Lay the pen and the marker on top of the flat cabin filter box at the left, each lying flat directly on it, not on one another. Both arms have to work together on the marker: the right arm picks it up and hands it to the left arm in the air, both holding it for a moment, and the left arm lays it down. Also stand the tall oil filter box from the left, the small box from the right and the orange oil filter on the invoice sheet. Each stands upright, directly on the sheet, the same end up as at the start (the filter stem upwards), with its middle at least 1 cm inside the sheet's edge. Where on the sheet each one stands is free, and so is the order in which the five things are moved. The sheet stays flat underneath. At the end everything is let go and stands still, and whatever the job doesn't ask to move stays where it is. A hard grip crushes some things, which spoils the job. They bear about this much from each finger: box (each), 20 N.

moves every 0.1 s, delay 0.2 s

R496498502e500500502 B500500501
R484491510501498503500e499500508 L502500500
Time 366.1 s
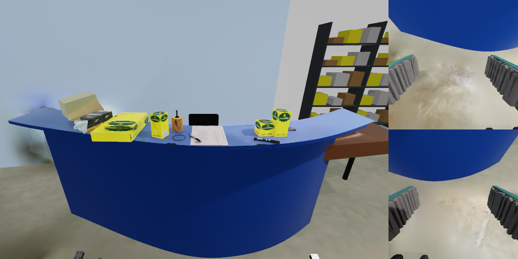C522 R611704376497569572600504500080e617653251 L386704379502568573600501496080e381652254 E500521

R470484518502495505500e498499516 L502499500
R456475525503492507500e498498524 L502499500
R443467530503489509500e497497532 L502500500
R432457532504487510500e496495539
R424447532504485510500e496492545
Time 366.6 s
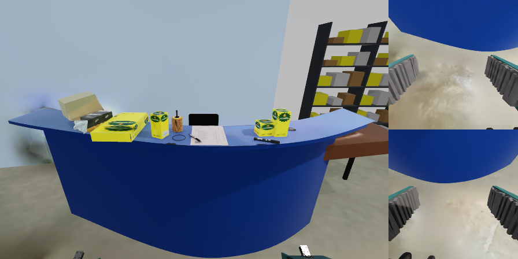C522 R598698383486567573599511508080e616652259 L386704379502568573600501496080e380652254 E500521

R418438528504482510500e497487550
R414430522504480510500e497483554
R414424514504478508500e496477557
R417419504505476506500e497471559
R422418494505474504500e498465559
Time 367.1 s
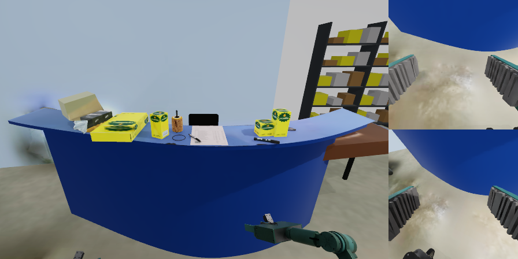C522 R557669396452558566588527540080e615646283 L386704379502568573600501496080e380652254 E500521

R430420483505473501500e498458559
R441422474505473498500e500452557
R452427466505473495500e501445554
R466434461505474492500e503440549
R480442458505476489500e504435544
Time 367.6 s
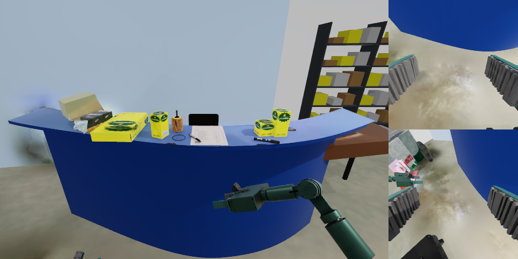C522 R518625386423554535554524581080e615622314 L386704379502568573600501496080e380652254 E500521

R493449459505478486500e506431537
R506454460504480484500e508428531
R518459463504482483500e511428523
R527463466504485483500e513429515
R535466470504487482500e515430508
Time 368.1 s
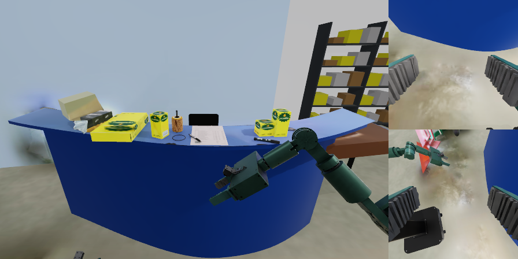C522 R515602365429570511524510597080e618592332 L386704379502568573600501496080e380652254 E500521

R541467473503490482500e516432502
R545467476502493483500e517436496
R547469478502494484500e518441491
R547470479502496485500e518446487
R546470480501498487500e517451485
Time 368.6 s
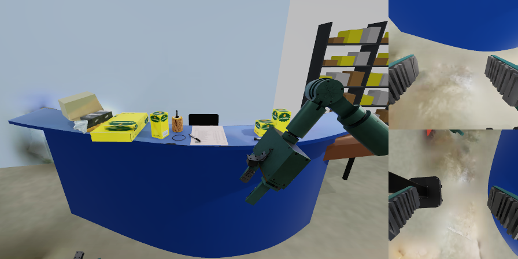C522 R536586350454589501506501600080e626557334 L386704379502568573600501496080e380652254 E500521

R543472482501498488500e516457483
R539474483501499490500e515463483
R534477484500500492500e514469483
R529481486500501493500e512475485
R522484489500501495500e509480487
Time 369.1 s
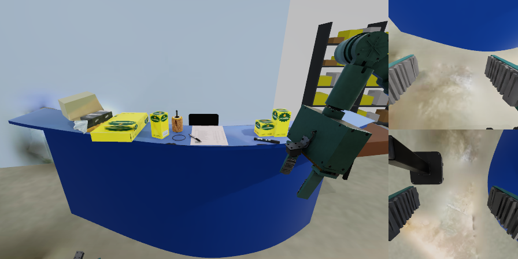C522 R561571339477597500501500600080e635534326 L386704379502568573600501496080e380652254 E500521

R515489492500500497500e507486490
R509493495e504492494
R503497498e501496498
hold
hold
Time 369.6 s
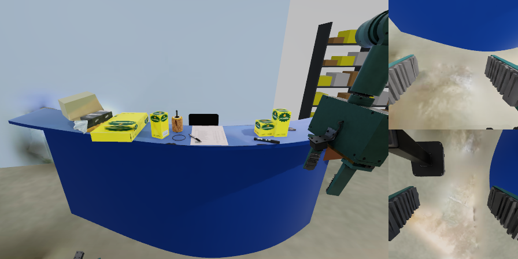C522 R568566335482598500502500600080e638527322 L386704379502568573600501496080e381652254 E500521

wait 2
L504498502500500499500e501500502
L515494508500499495500e503500508
L530488515500499490500e505499516
L546479523500499485500e508499524
L561470527499499481500e512497532
L575460530498500477500e514495539
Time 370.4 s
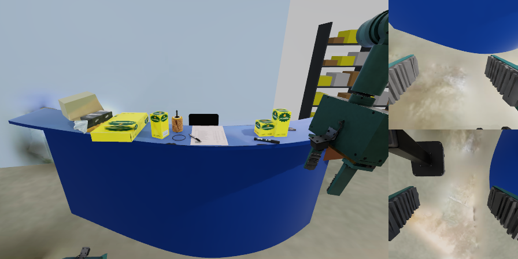C522 R568566335482598500502500600080e639527321 L395701383508568573600491498080e382652259 E500521

L586451529497502475500e516491545
L595441525495504474500e518487550
L602431518493505474500e520481554
L605422508491507475500e522475556
L605415495488510477500e523469558
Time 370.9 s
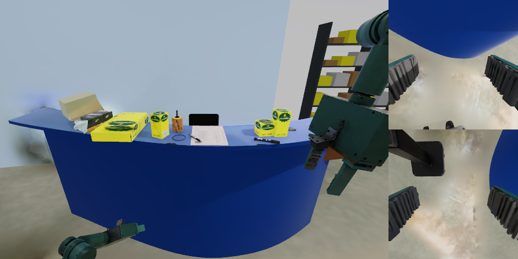C522 R568566335482598500502500600080e639527321 L444673398543562566583444499080e392645284 E500521

L601412481486513481500e523462558
L594412467485514485500e523455556
L583416454484515491500e523448553
L569423443484515497500e522442549
L554431435485513503500e521437544
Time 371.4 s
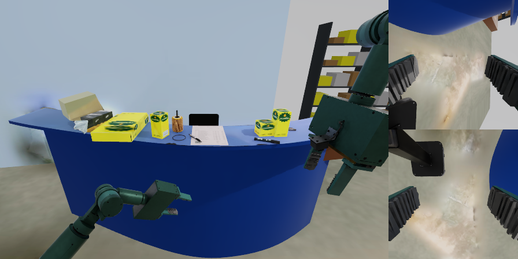C522 R568566335482598500502500600080e639527321 L492634387572557539561421503080e402628310 E500521

L537443431486511508500e519433537
L520453432487509513500e518430531
L505463436489506518500e517427524
L492471442492503521500e515427517
L480477450495499523500e513429510
